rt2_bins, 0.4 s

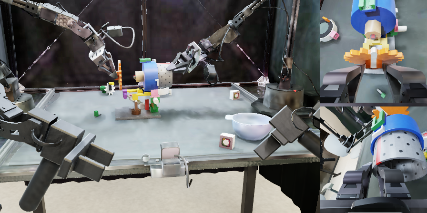R 41 -60 171, -45 82 -35, 72 10 -69, 3. L 58 135 153, 16 -58 -80, -99 -6 -16, 30. Camera -1022 106 369, 95 -11 -30, -12 -99 0

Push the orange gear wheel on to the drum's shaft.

0 127 129 129 130 128 127 255 128 128 128 128 128 128 255
